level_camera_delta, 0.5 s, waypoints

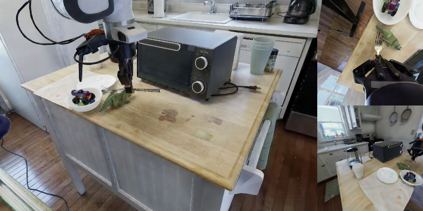R -111 310 581, 1 100 1, 4 -1 100, 10. Camera 412, -2 55 84, 100 4 0

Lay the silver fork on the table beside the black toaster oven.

R612503460499498501490
